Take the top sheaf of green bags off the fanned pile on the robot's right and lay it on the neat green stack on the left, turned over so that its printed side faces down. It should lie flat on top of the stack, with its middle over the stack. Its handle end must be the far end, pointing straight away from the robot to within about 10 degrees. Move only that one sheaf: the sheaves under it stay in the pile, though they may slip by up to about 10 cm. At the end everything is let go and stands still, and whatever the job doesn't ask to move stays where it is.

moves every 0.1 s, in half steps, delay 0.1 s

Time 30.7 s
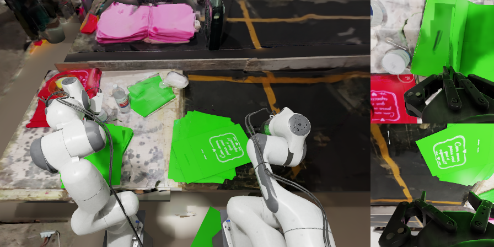C555 R590707384500587550400500500087e575665234 L362763430498600497510498401009e408648331

L490584579505494497491
L490590570505494497491
L491594562505494497491
L493576549505492497491
L495576538505492497491
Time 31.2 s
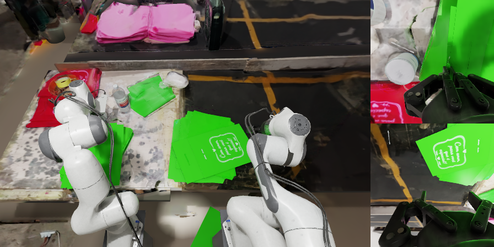C555 R590707384500587550400500500087e575665234 L360778440498600497510498401009e404657344

L495576530505492497491
L497556523505494497491
L498536519505494497491
L498516519505494497523
L498504517505494497523
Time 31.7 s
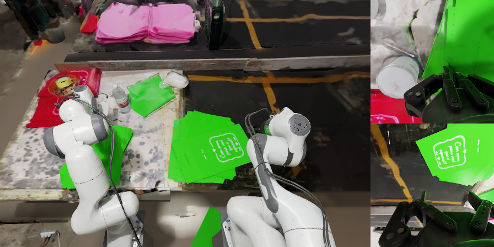C555 R590707384500587550400500500087e575665234 L360789442498600497510497401009e402663349

L499502515505494497522
L500504510505494497513
L499486504
L498464500
L498438499
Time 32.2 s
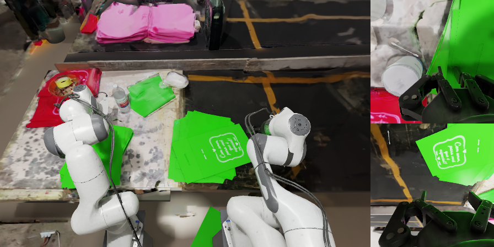C555 R590707384500587550400500500087e575665234 L360788444500600500513500401032e402663349

L501416494
L505392486
L506378482
L507370480
L507366478
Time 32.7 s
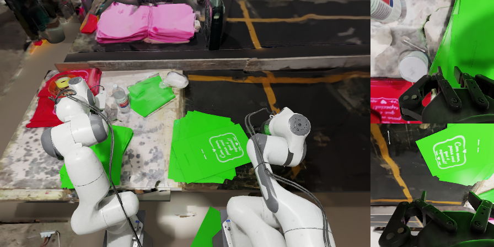C555 R590707384500587550400500500087e575665234 L359773447499600501513502401032e403660346

L506404476
L504442476
L504478476
L503496477494500499500
L503500479494500499500
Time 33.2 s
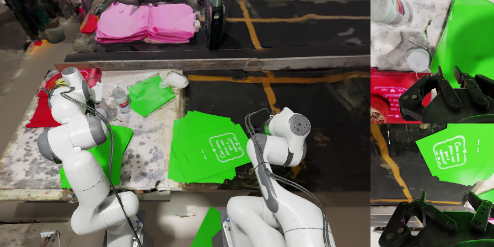C555 R590707384500587550400500500087e575665234 L360759447500600502513502401032e405655341

L503500479
L502498483
L501496487
L501496489
L502496493
